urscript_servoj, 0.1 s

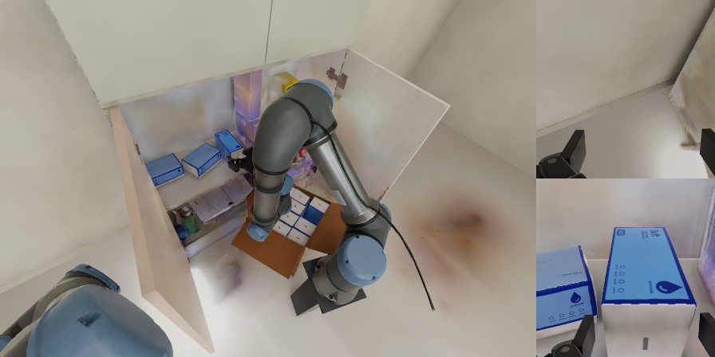R joints -49 -138 -135 71 71 6, 572 -183 505, 88 32 -36, 35 -94 1, 79. L joints -46 -53 -110 -85 70 41, 374 441 869, 48 -1 -88, -2 -100 -1, 88. Camera -95 -18 1222, 56 -28 -78, -30 -95 13
servoj([-0.8573, -2.4043, -2.3580, 1.2316, 1.2387, 0.1033]) # right
rq_move(26) # right
servoj([-0.7990, -0.9336, -1.9166, -1.4906, 1.2292, 0.7167]) # left
rq_move(0) # left

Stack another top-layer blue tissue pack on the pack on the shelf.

servoj([-0.8679, -2.3054, -2.3940, 1.0677, 1.2706, 0.0684]) # right
